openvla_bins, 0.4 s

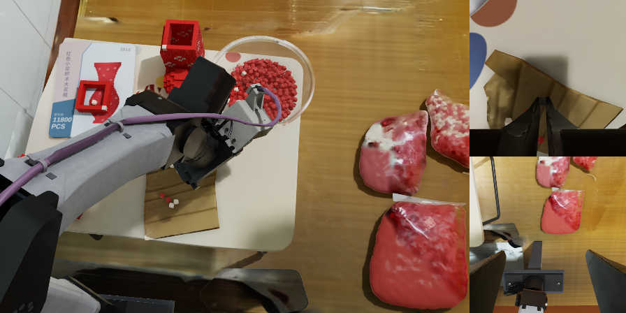R 305 -66 442, 8 -17 98, 100 6 -7, 87. L -55 25 750, 26 19 95, 53 79 -30, 6. Camera 737, -4 -31 -95

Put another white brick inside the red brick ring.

128 128 128 128 128 128 255 101 100 108 132 133 141 2
